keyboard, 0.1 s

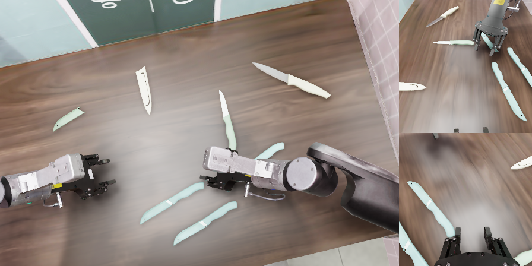R 22 902 67, -70 70 13, 19 1 98, 39. L -203 878 54, 67 71 21, 30 0 -96, 39. Camera 951, 0 99 16, 100 0 0

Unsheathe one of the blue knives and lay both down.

R> a3 s6 q6 L> d1
